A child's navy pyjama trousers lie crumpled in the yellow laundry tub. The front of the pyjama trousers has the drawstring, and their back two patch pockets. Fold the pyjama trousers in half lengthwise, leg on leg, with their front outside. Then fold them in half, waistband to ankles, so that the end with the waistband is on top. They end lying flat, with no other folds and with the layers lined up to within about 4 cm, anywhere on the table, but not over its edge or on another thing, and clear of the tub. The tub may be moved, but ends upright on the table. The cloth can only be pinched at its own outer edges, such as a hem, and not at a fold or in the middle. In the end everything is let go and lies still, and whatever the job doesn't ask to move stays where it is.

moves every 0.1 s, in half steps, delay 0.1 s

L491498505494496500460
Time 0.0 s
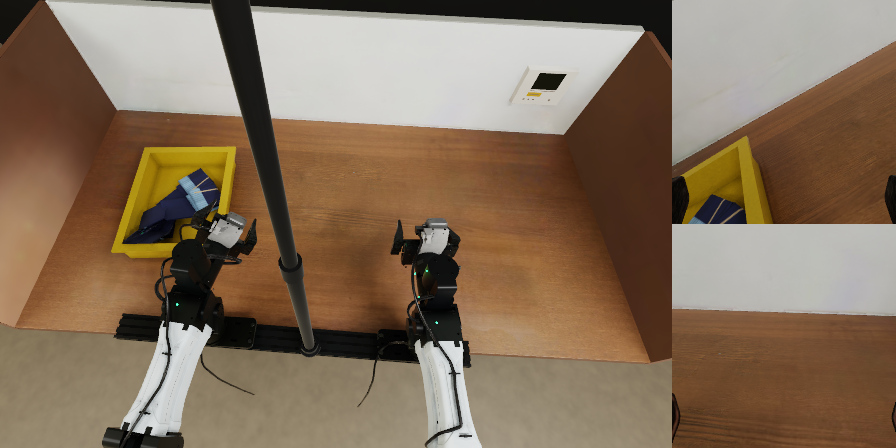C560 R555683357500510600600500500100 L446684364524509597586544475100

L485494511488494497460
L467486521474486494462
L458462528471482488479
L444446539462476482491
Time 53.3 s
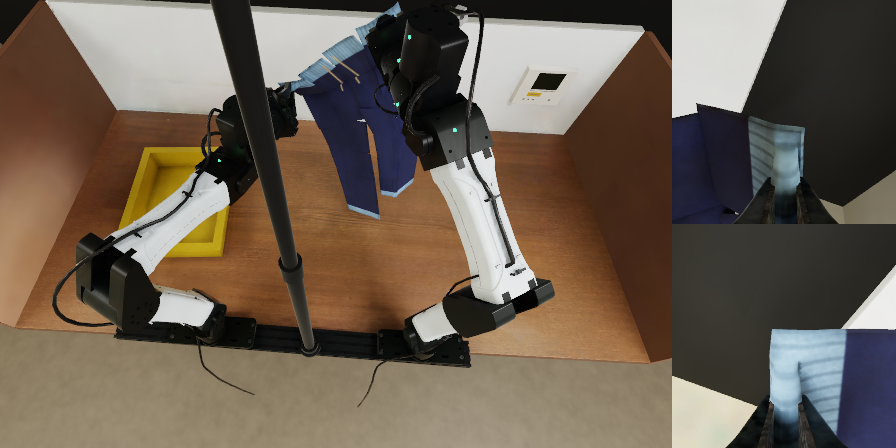C560 R523583390483501599543590506012 L481624403532499595459410512011

R505534483497498523490 L466422451519494527490
R507542479496496529490 L459410443522494535490
R506544476497496533490 L456406436524492541490
R502548475496492535490 L456406436527494544490
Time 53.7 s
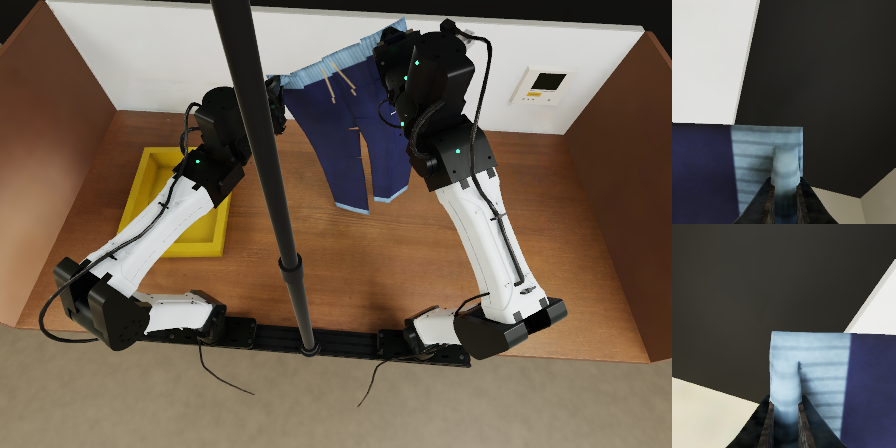C560 R525586385483496599532594509012 L477613396531498595471404507011

R501550477495490533490 L456408436527496544490
R491548481495482526490 L463424443525504543490
R481546483496476520490 L469436450526512541490
R471544488497468512490 L486454455525524539490
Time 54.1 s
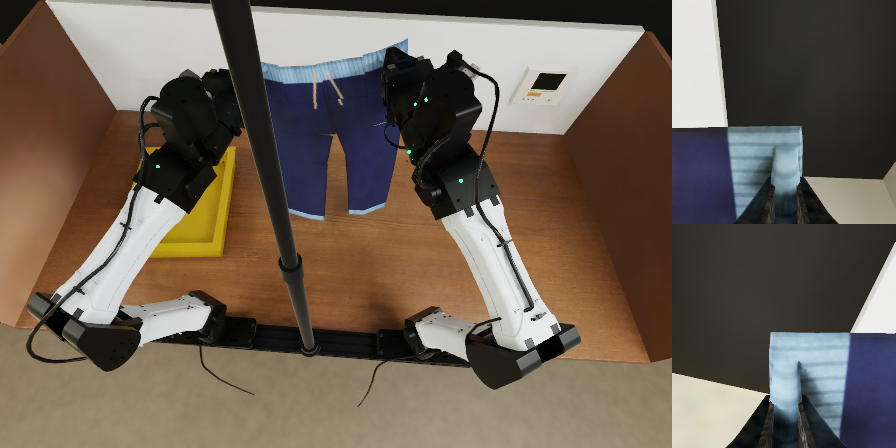C560 R525590379477490597514598513012 L468598385531492595492400494011

R462544488498460504490 L503466458524536536490
R450540490500450494490 L516484463523550533490
R439538490501442487490 L526494465522560529490
R428536491501436481490 L539502464519568527490
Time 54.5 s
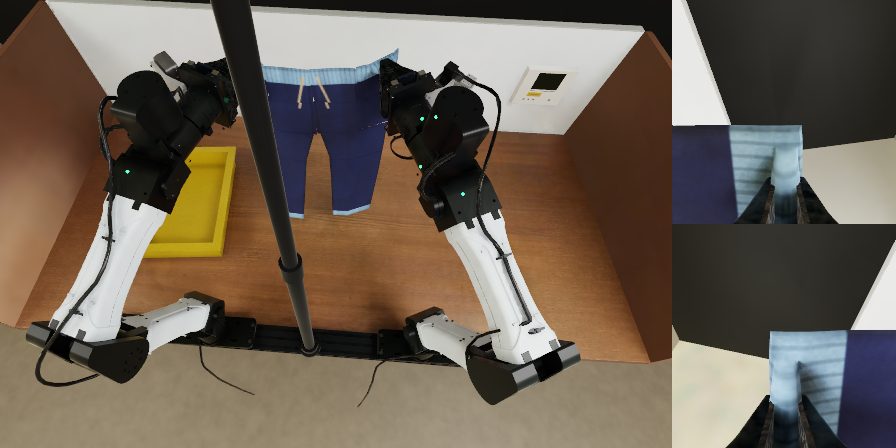C560 R521592376459486590509598519012 L464594381547489588505401485011

R421538491500430478490 L548510464515574526490
R419542496497432477490 L550518469510572524490
R419544503494432478490 L547514470509570519490
R419532501495432481490 L545516476504566517490
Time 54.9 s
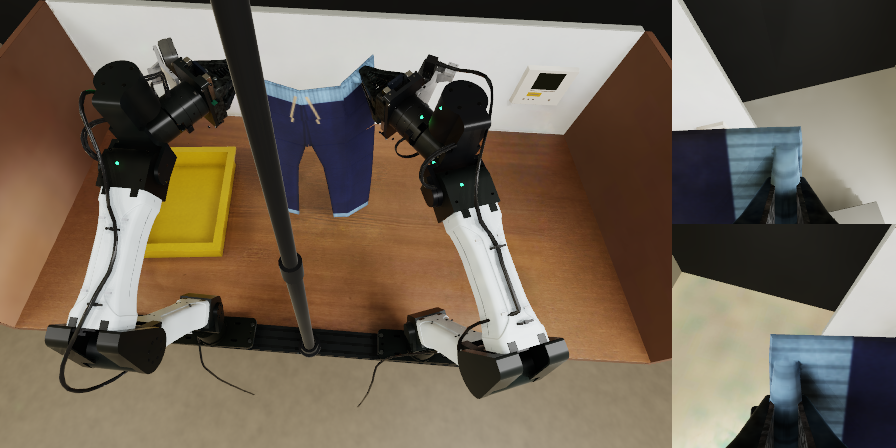C560 R513596375435490575510597522012 L467596379569491572508403479011

R421520497497432481490 L542510472504564517490
R420516499494430482490 L542510477500562515490
R422520504490430483490 L540514482498560514490
R426522506488434486490 L534516486497554512490
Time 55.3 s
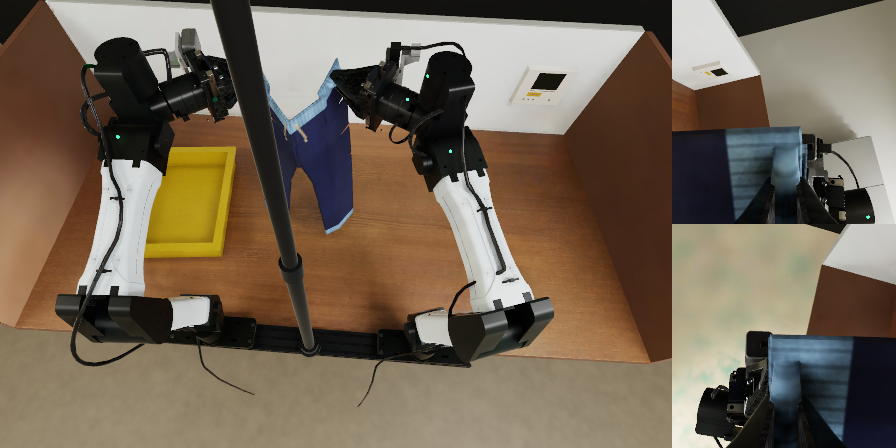C560 R501598376413499550511597521012 L473598378588498548508402481011

R429522503489436489490 L529514488498550510490
R437520500489444491490 L521512487501544509490
R439520496490448493490 L517510490503538508490
R448520495491458496490 L510510491505532504490
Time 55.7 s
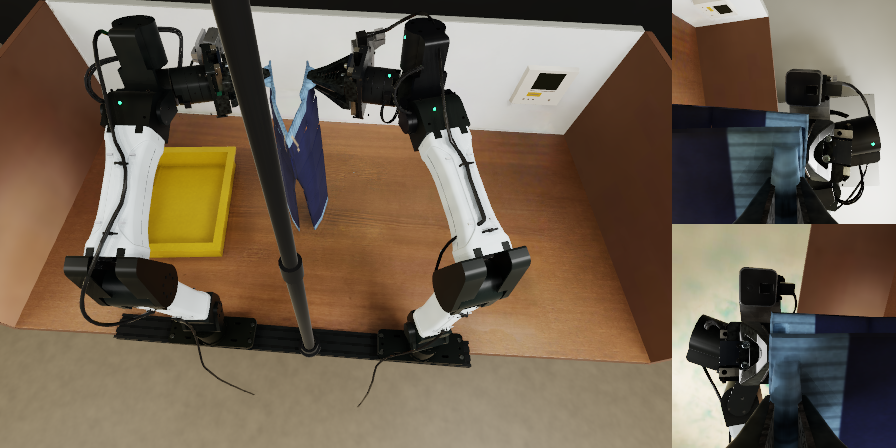C560 R491602379403508523511598514012 L477601378596507526509401492011

R455522498488464497490 L507508494508526501490
R463522500488474497490 L502508494507520499490
R469522502487480499490 L497508497505514498490
R475522502489486500490 L494508498505510498490
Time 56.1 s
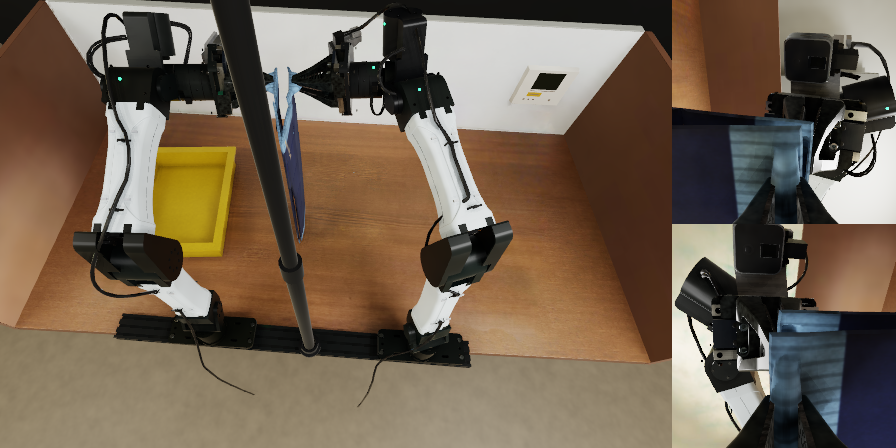C560 R485603378401510507511599508012 L478603378598510515510401497011

R479522504487488499490 L496508500505508498490
R482520506487492499490 L497506501505508498490
R485520509488494497490 L497504501503506497490
R488518508490494498490 L499502502506506496490
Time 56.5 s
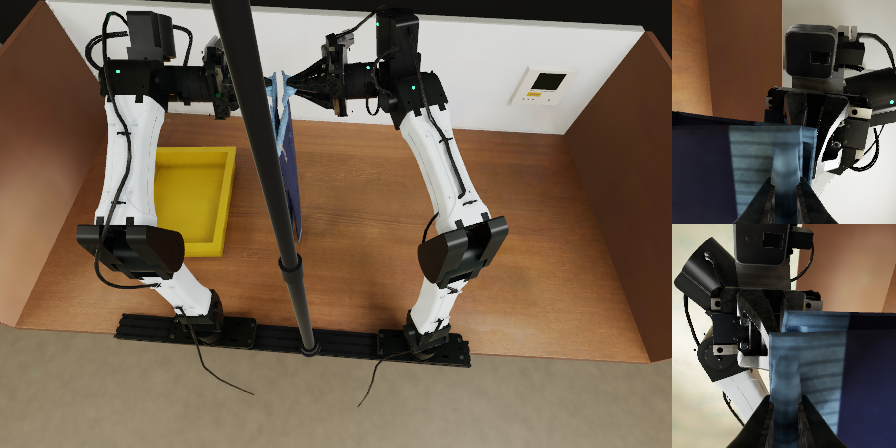C560 R483604377401510503511599506012 L477605377599510513511401500011

R489518511492494499490 L500500500506504496490
R490518509494496500490 L500500500504504495490
R490516509494496500490
R491514507494496500490 L500508496496504498490
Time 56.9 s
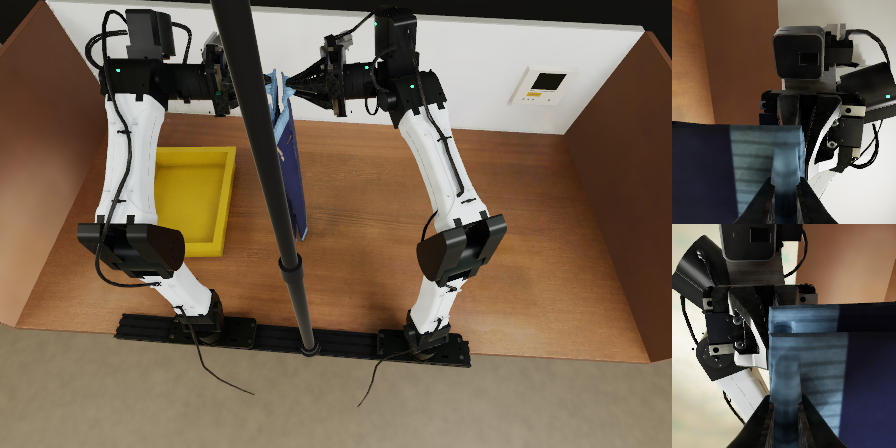C560 R482605377401511502511599505012 L477604378599509513510401495011

R493512506 L500504496
R497506503
L500496504507502499490
R501496498 L500496504
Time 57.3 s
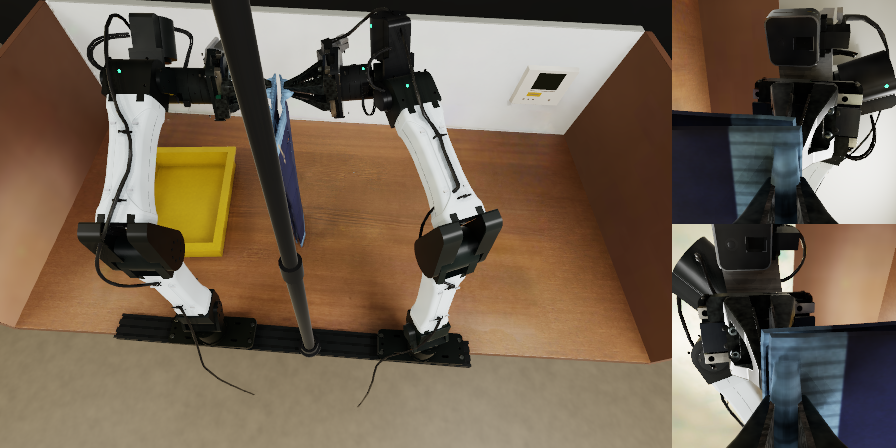C560 R481607379401511501511599502012 L477605377599509511509400498011

R501496498
hold
hold
hold
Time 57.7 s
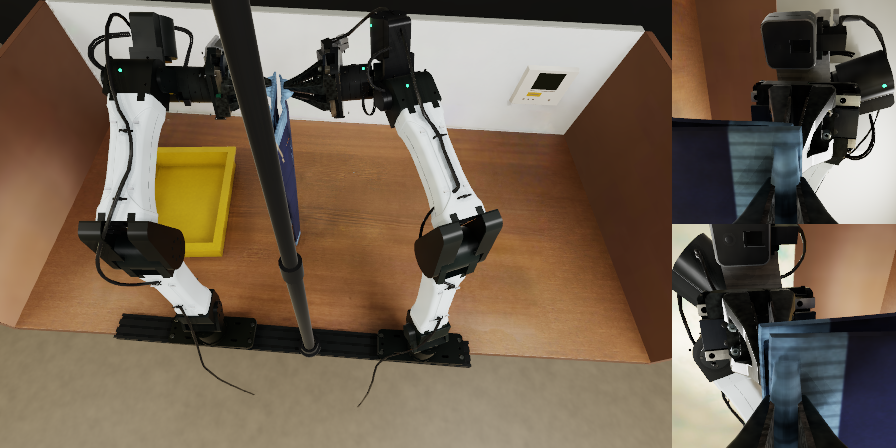C560 R481607378401511500511599502012 L477605377599508511509400496011

hold
hold
hold
hold
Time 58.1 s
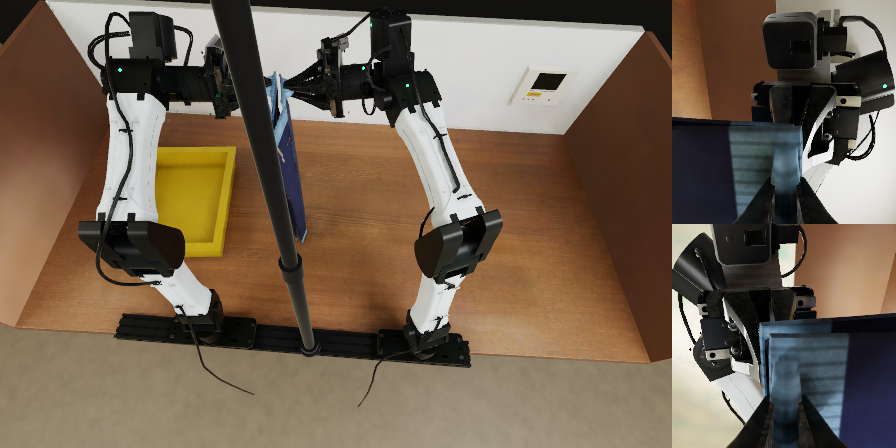C560 R481607378401511500511599502012 L477605377599508511509400496011

hold
hold
hold
hold
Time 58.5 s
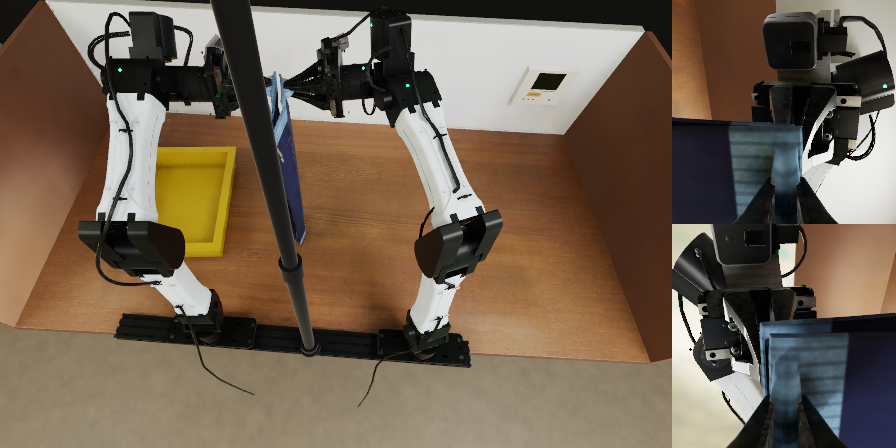C560 R481607378401511500511599502012 L477605377599508511509400496011

hold
hold
hold
hold
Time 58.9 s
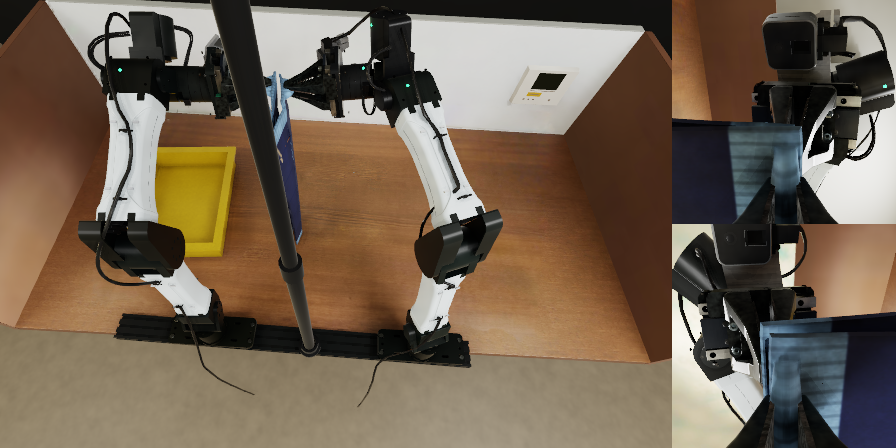C560 R481607378401511500511599502012 L477605377599508511509400496011

hold
hold
hold
hold
